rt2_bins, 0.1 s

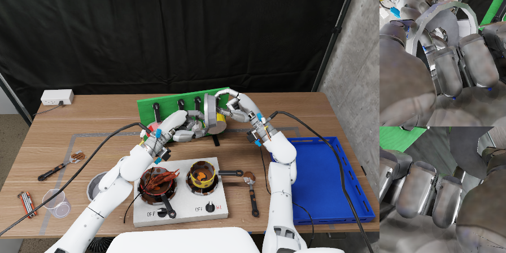R 618 -116 327, 11 99 -10, -98 9 -18, 28, tips -62 -145 232, -59 -182 233, -30 -144 134, -9 -147 130, 10 -154 122. L 527 -84 308, 1 -92 -38, 98 -7 20, 4, tips -54 162 219, -55 174 220, -30 153 127, -9 155 124, 10 161 115. Camera -88 3 1013, 66 -3 -75, -4 -100 0

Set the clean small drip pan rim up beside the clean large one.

0 128 128 128 128 128 128 133 128 128 128 128 128 128 128 128 128 128 128 128 128 128 128 128 128 128 128 128 128 255 128 128 128 128 128 128 128 128 128 128 128 128 128 128 128
